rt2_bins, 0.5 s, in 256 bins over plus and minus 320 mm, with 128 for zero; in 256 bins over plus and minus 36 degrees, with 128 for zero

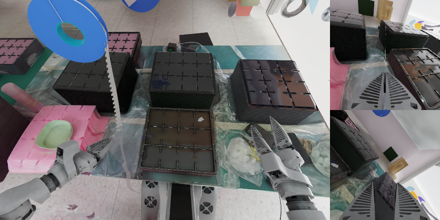R 471 -287 276, 98 0 -20, 16 -62 77, 58. L 416 322 165, 76 -36 -55, -30 -93 19, 1. Camera 212 29 780, 52 8 -85, 8 -100 -5

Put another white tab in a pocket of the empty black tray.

0 128 128 128 128 128 128 128 128 112 128 120 137 129 255
